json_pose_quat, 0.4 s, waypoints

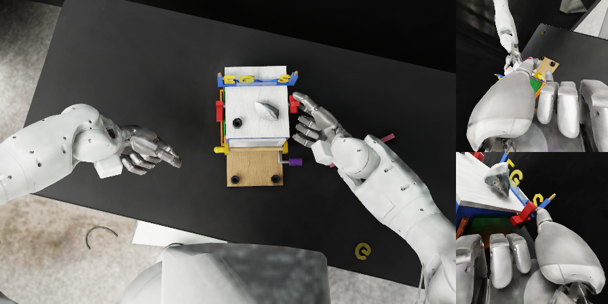R 534 -44 129, 35 93 10, -7 -9 99, 53, tips -53 -65 200, -50 -130 201, -24 -78 96, -5 -82 91, 16 -87 80. L 319 186 151, -33 -93 -18, 13 14 -98, 26, tips -45 77 196, -44 111 196, -25 77 99, -5 79 94, 14 83 85. Camera 245 48 1012, 15 4 -99, 24 -97 0
{"right": {"position": [0.534, -0.044, 0.129], "rotation": [0.147, 0.110, 0.660, 0.728], "gripper": 0.053, "thumb": [-0.053, -0.065, 0.200], "index": [-0.050, -0.130, 0.201], "middle": [-0.024, -0.078, 0.096], "ring": [-0.005, -0.082, 0.091], "little": [0.016, -0.087, 0.080]}, "left": {"position": [0.319, 0.186, 0.151], "rotation": [0.087, -0.160, -0.751, 0.635], "gripper": 0.026, "thumb": [-0.045, 0.077, 0.196], "index": [-0.044, 0.111, 0.196], "middle": [-0.025, 0.077, 0.099], "ring": [-0.005, 0.079, 0.094], "little": [0.014, 0.083, 0.085]}}

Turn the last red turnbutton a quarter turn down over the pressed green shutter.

{"right": {"position": [0.525, -0.044, 0.128], "rotation": [0.205, 0.053, 0.625, 0.752], "gripper": 0.057, "thumb": [-0.053, -0.064, 0.200]}, "left": {"rotation": [0.086, -0.160, -0.752, 0.634], "gripper": 0.028, "index": [-0.044, 0.110, 0.196]}}
